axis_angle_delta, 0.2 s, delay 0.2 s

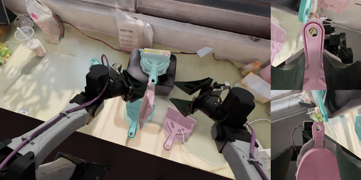R 361 -64 206, 57 76 -31, -33 -13 -93, 81. L 347 42 188, 61 -74 -30, 31 -13 94, 30. Camera 101 14 702, 41 12 -90, 28 -96 0

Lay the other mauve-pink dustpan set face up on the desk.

right position: -1.5 -4.6 2.0; rotation: -0.82 -0.50 0.28 17.2; gripper: 8.2
left position: -0.7 2.5 0.3; rotation: 0.81 -0.52 -0.28 16.3; gripper: 0.0
